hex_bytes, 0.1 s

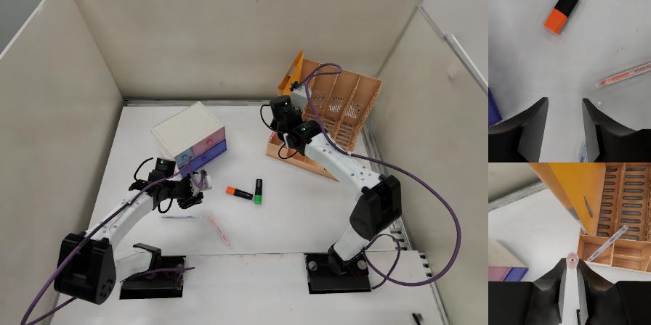R 135 701 607, 10 47 88, 94 24 -24, 10. L -148 868 398, 68 68 28, 27 13 -96, 41. Camera 969, 1 85 52, 100 -1 0

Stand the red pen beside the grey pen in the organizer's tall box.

7F27FB88E7EF827823FE87307FF7897AB67F87D8C7
